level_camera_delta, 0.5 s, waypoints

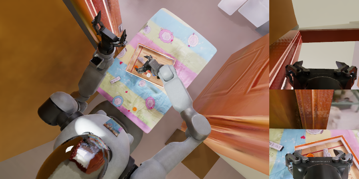R 40 1230 320, -52 74 43, 64 0 77, 98. L -71 582 293, 25 -95 18, 80 10 -59, 102. Camera 1329, 1 99 10, 100 -1 0

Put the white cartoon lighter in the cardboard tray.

R393531439506524504502 L500500500500500500500
